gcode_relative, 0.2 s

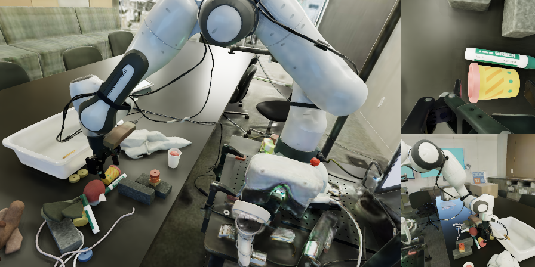R 595 130 44, -18 0 -98, 2 100 -1, 75. Camera 181 675 644, 16 -84 -52, -95 -28 16

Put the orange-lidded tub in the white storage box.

G91 G1 X-2.0 Y0.0 Z-4.7 A0.0 B0.0 C0.0 S75.4
